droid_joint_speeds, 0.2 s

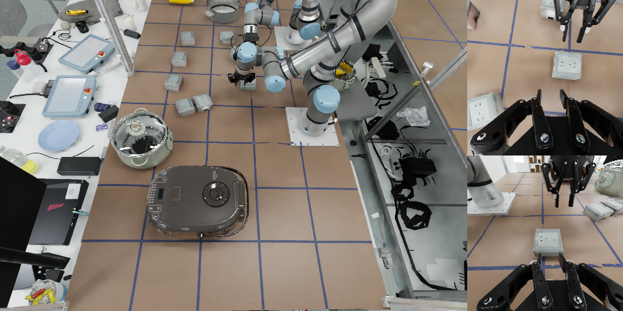R joints 98 -78 144 -165 -45 -78, 331 0 68, 1 71 -71, 100 -1 0, 43. L joints -86 -86 -135 -49 68 90, 384 166 103, 2 -37 -93, -100 -7 1, 44. Camera 469 1124 1033, -4 -48 -87, -100 0 5

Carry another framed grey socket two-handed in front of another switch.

[0.00, 0.00, 0.00, 0.00, 0.00, 0.00, 0.50, -0.22, 0.02, -0.11, 0.14, 0.18, -0.12, 0.50]
